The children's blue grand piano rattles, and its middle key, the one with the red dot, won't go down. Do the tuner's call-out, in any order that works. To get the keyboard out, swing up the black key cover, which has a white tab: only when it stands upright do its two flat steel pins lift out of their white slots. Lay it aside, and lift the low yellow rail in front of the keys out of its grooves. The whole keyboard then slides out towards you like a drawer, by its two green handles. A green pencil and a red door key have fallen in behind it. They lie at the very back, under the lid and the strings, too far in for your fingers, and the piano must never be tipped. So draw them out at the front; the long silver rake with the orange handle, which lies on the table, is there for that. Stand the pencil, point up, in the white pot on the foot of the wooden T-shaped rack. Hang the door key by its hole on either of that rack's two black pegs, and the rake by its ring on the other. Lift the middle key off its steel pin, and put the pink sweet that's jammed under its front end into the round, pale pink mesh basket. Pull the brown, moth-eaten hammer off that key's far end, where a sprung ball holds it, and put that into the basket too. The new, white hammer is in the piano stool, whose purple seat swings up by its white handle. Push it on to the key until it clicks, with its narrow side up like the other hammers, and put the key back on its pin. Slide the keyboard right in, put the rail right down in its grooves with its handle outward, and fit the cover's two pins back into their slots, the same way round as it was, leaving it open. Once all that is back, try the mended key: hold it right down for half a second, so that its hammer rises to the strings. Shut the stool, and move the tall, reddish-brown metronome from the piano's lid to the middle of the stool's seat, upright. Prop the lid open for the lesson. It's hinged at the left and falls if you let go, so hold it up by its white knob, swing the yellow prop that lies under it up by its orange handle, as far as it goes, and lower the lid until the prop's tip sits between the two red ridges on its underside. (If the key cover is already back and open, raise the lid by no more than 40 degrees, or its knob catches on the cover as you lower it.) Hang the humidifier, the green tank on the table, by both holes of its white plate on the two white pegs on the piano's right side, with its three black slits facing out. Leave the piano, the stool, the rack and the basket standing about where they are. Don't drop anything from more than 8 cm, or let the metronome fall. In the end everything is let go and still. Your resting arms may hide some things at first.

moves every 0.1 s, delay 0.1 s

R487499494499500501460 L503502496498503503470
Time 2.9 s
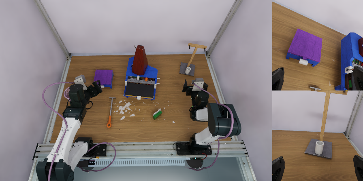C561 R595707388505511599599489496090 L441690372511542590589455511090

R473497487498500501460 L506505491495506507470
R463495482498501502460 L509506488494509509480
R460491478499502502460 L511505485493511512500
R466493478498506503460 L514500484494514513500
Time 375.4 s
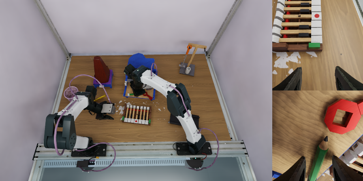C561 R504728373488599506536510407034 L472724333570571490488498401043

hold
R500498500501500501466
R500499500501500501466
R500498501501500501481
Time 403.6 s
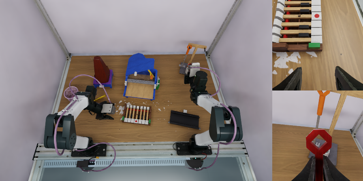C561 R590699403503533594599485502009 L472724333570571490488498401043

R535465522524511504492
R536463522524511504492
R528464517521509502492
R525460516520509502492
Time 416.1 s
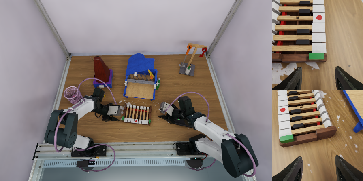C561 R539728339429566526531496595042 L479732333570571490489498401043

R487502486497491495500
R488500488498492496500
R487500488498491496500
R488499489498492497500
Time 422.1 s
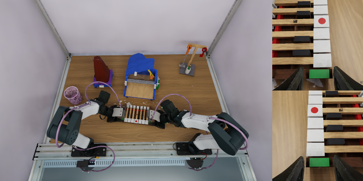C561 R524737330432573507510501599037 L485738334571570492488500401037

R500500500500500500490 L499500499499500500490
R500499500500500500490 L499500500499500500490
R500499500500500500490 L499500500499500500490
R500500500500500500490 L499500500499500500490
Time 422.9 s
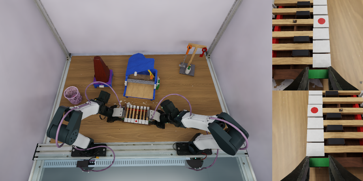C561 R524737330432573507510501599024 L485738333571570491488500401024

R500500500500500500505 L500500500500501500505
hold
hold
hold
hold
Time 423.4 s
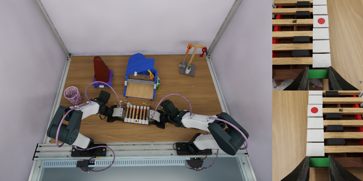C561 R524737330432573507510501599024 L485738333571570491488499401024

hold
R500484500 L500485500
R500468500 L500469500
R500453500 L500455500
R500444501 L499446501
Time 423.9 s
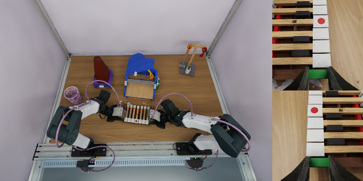C561 R524734330432573506511502599024 L486735333571570489487498401024

R500444506501499498500 L499447505500499498500
R501446511500499496500 L500450511499499496500
R502455523500499494500 L502462524499499494500
R504464532500499493500 L505472535499499493500
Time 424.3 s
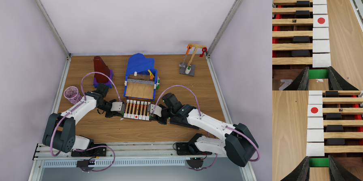C561 R524719332434574507512502599024 L486720336572569489486499401024

R503479526500498495500 L505485529499499494500
R503488529500498497500 L505492531499499495500
R503491530500497499500 L505493532500498496500
R502491530501497500500 L505492532502498496500
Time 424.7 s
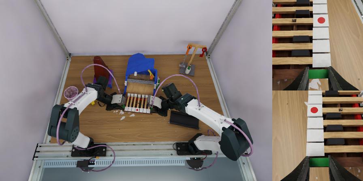C561 R526713339438578506513502599024 L487717344574566488486498401024

R502493531503497500500 L504494532502498497500
R501494526503497500500 L503494527502498497500
R501494526503497500500 L503494527503498497500
R500494521503497501500 L502494521503498497500
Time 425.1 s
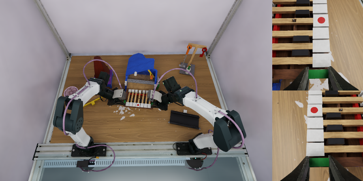C561 R527714349439579505513504599024 L488718353575565487486496401024

R499498515503497501500 L501497515503498498500
R499500511503498501500 L501499512503499498500
R499501511504498501500 L501500511503499498500
R499500511504498501500 L501499511504499498500
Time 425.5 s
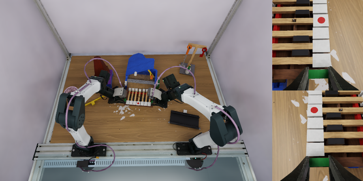C561 R527715352439579503512505599024 L489720356575565486486495401024

R498501510505498501500 L500499510504499498500
R498502510505498501500 L500500510505499498500
R498504509505498501500 L500502509504499498500
R498505508505498501500 L500503509504499498500
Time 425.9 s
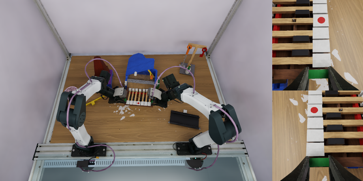C561 R527717353440580503512506599024 L489721356575564486486495401024

R498504507505498502500 L500502507504499498500
R498502506504498501500 L500500506504499498500
R498502506504498501500 L500500505503499498500
R498501505503498501500 L500500505503499498500
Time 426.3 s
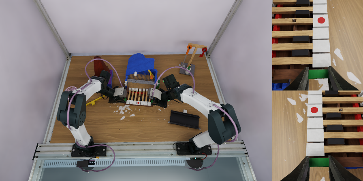C561 R527717353439579504512504599024 L489722357575564487486496401024

R498501505503498501500 L500500504503499498500
R498501505503498501500 L500499504503499498500
R498500504503498501500 L500499504502499498500
R498499502 L500499502
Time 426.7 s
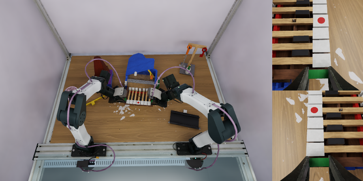C561 R527718354439579505512503599024 L489722358575565488486497401024

R498499500
R498499500 L501498500
R498498499 L500498499
R499498499 L500497499
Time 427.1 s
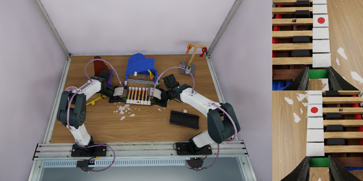C561 R527718355439579506511501599024 L489722359576564489487499401024

R499498499 L500497499
R499498499 L500497499
R499498498 L500497499
R499498499 L500497499
R499498499 L500497499
R497498499 L497496499500500500500
R494498500500499502500 L494495499500500501500
R494498500 L494495499
R496498500 L495496500
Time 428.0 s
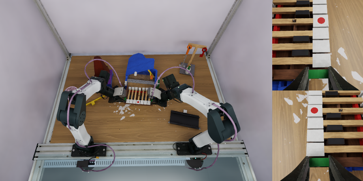C561 R527718355438579506511501599024 L488722359576564490487499401024

R497499500 L497496500
L497496500
R499503500499501502500 L499497500501500507500
R499506500500501503500 L500499501502500512500
R500508500500501505500 L501499504502500512500
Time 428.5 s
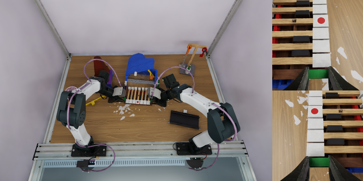C561 R526718355437577506511501599024 L488722359576564489487499401024

R501509501501501505500 L502499510502500511500
R501509501501501505500 L502498513502499509500
R502510501501500505500 L503499516502499507500
R502508503500500503500 L503500514502499505500
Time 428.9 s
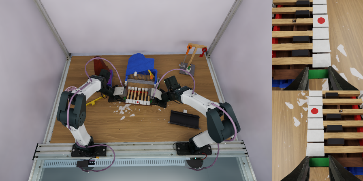C561 R526720355432573507511501599024 L488722359572569489486499401024

R502506505 L503501511501499504500
R502505504 L502501508500499503500
R502504506 L503501508500499503500
R503503508 L503501508
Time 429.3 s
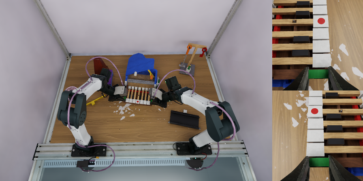C561 R527721356430571507511501599024 L488722360571570489487499401024

R503503509 L503501508
R502502507 L502500507
R502501505 L501500504
R502501503 L501500502
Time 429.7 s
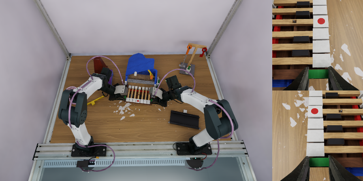C561 R527722358429571506511502599024 L488722362570570489487498401024

R502501502
R501501502 L500501502
R501501502 L499501502
R501501501 L499501501
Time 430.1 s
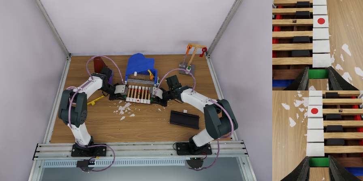C561 R527721359429571506510502599024 L488722362570571490487498401024

L499502501
L499502501
L499502501
R501502501 L499502501
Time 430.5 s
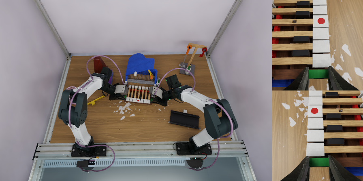C561 R527721359430571506510502599024 L488722362570571490488498401024

L499502501
L499502501
hold
hold
hold
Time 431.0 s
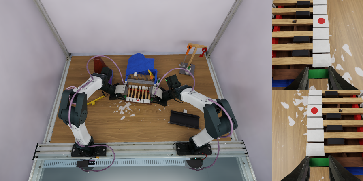C561 R527721359430572506510502599024 L488722362570571490488498401024

R501501499500501500514 L499501500501501500514
R501501499500501500513 L499501500501501500512
R501500499500501500510 L500500499500501499510
R500500499 L502498497
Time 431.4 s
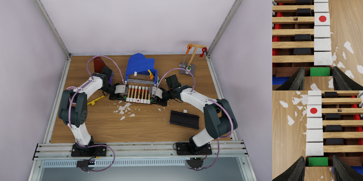C561 R527722359431572507511501599036 L488723363568573491488499401036

L503498496499501497500
R499499498 L503498496499501497500
R509490497 L493488498
R519480495 L483478499
R518479480 L480476485498500498500
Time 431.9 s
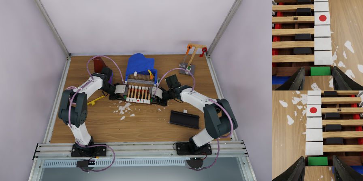C561 R528722359432573507511501599036 L487722364568573492487500401036

R513479468499499502500 L482478469497500498500
R503485461498498502500 L489483457496501498500
R495501460495497501500 L497493453495501498500
R490511468494498501500 L503502460494501498500
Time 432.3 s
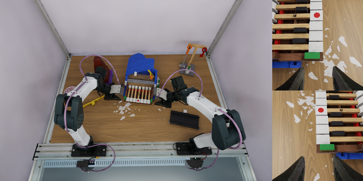C561 R532715353431572510511497599036 L481717360568573494489502401036

R490516475493500501500 L507510466494500498500
R492512486496502501500 L508508474494500498500
R493507497499503501500 L510506484497499498500
R493504504501503501500 L510504491498499497500
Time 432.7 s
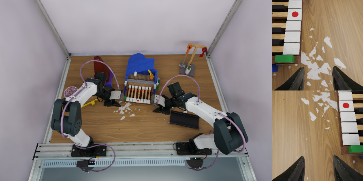C561 R530720344432573503508504600036 L482720351567573490487498401036

R493505505501503501500 L511505493499499497500
R494508505 L510506492498499498500
R494511503 L510506493498499498500
R494513503 L509507492497499498500
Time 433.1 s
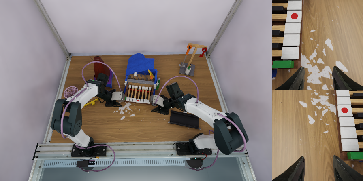C561 R527720345431572505509502600036 L484721351568573491488499401036

R494513503 L509508492497499498500
R497510503 L506507492496499498500
R499508503 L505506492496499499500
R500506502 L504504492496500499500
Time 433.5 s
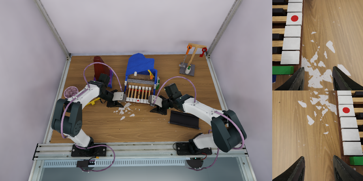C561 R526722345431572505510502600036 L486722351568573492488500401036

R500506501 L503505491496500499500
R501506500 L503505491496500499500
R501507500 L502505491496500499500
R501506499 L502504491496500499500
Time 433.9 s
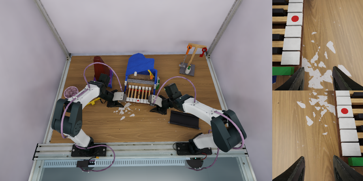C561 R526722346431572506510502599036 L486723351568573492488500401036

R500504500 L502502494497500499500
L502500497
L501499498
hold
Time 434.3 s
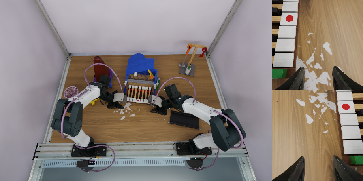C561 R526723346431572506511503599036 L486723349569572490488497401036

hold
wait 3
R501500507 L501500508
R502500514 L502501516
R503499520 L503501523501500499500
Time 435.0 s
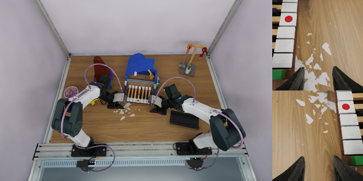C561 R526724346431572505511503599036 L487723349569572489488496401036

R502494527503499501500 L504498530
R502490529504499502500 L504493533504501498500
R502490527504498502500 L504492533505501498500
R501490521504498502500 L502493526504501498500
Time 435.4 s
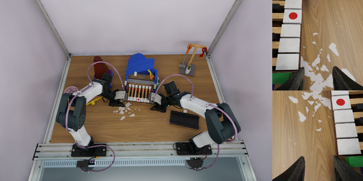C561 R526726351433574505513505599036 L488726355569571487488494401036

R501491518504497501500 L500494523504500499500
R501492515503497501500 L499494521503500499500
R502492517502498501500 L499494523504500499500
R502492514502498502500 L499494520503500499500
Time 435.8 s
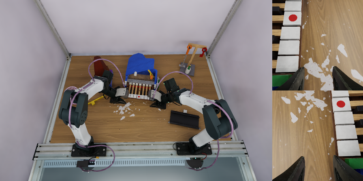C561 R527726356433574506512504599036 L489726359570571487487495401036

R502492512502498502500 L498495517503500499500
R501492511502498502500 L498494517503500499500
R501492513502498502500 L499494519503500499500
R501492514502498502500 L499495520503500500500
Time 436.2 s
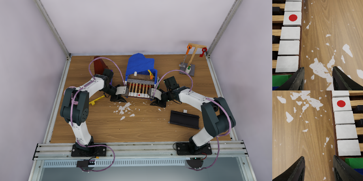C561 R527726359433574506512503599036 L490726362570570487487496401036

R502492515503499502500 L499495519503500500500
R502492515504499501500 L498495516504500500500
R502492515505499501500 L498495516505500500500
R502492515505500501500 L498495516506500499500
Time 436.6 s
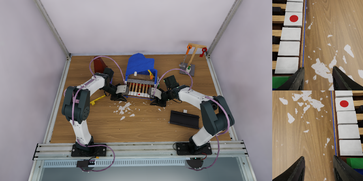C561 R527726359432573503511506599036 L490726363570570486487493401036

R502492515506500501500 L498495516506500499500
R502492515506500501500 L498495516506500499500
R502492515506500501500 L498495516506500500500
R502493515506500501500 L498495516506500500500
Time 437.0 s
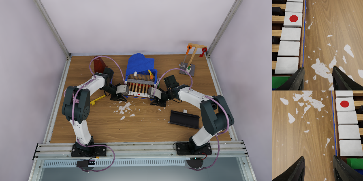C561 R527726359432573502510507599036 L490726363570570485486493401036

R502493514506501500500 L498495515506500500500
R501493514506501500500 L498496513506500500500
R501494512506501500500 L498498510505499500500
R500495510505501500500 L499500506504500500500
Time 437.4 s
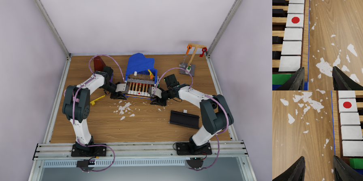C561 R527724362431573504510504599036 L490724366571569487486496401036

R499501495
R498503494 L500502498
R498503494 L500502498
R499502494 L500502498
R500502495 L500502498
R500502495 L500502498
R500502495 L500502498
R500502496 L500502498
R500502496 L500502498
R500502496 L500502498
R499496486 L498496488
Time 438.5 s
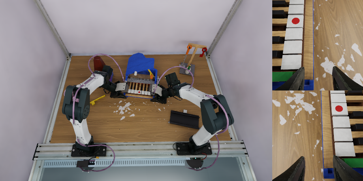C561 R528724364431572507511501599036 L489724368571569489486499401036

R497490476 L496490479
R496475472 L495475474
R495461472 L496460471
R512471480492507498506 L492465475494492500510
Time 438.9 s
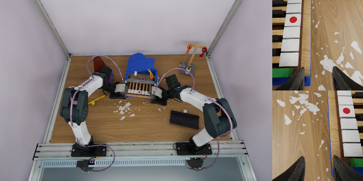C561 R527720360431572509510497599036 L488722367570571494487505401036

R530489485484513494506 L486480475490484500510
R530500489483512493505 L487494477487485500507
R537507491481515491500 L484501481487481500500
R539506490480516491500 L482502489488477499500
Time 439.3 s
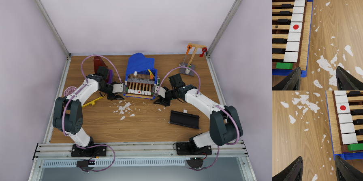C561 R533716358435575511519502598042 L486715363571571502496507400045

R530502491484513493500 L485502490489480499500
R534502491483515493500 L484499491491478499500
R536502490482516492500 L484498494492477498500
R542503490480519491500 L480503491491473498500
